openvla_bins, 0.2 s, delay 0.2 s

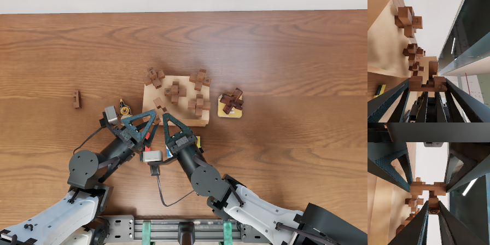R -40 -9 531, -50 -84 23, -3 -25 -97, 17. L -76 -10 542, 70 -69 19, -1 -27 -96, 61. Camera 705, -1 -25 -97

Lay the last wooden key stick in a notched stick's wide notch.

128 128 128 128 128 128 0 128 129 129 129 128 127 57
